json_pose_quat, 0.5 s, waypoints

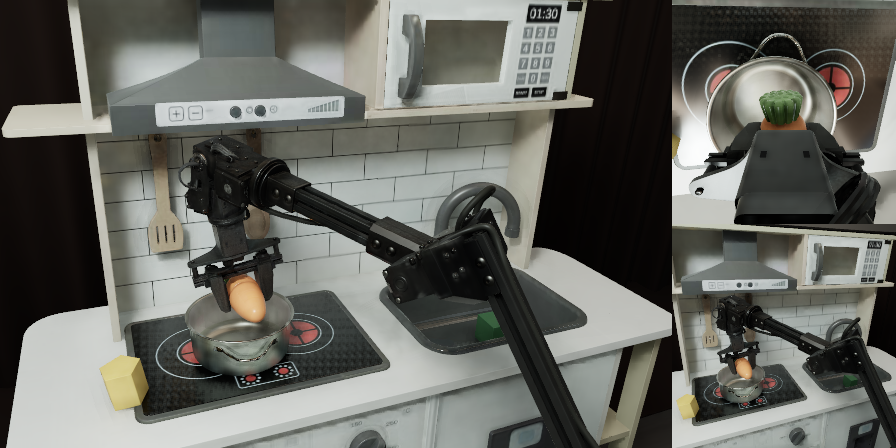R 366 183 139, 0 -16 -99, -4 -99 16, 35. Camera -196 334 456, 84 -39 -37, -41 -91 3
{"arm": {"position": [0.366, 0.183, 0.139], "rotation": [0.078, 0.997, -0.022, 0.000], "gripper": 0.035}}

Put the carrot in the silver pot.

{"arm": {"position": [0.367, 0.175, 0.090], "rotation": [0.074, 0.997, -0.024, 0.000], "gripper": 0.000}}
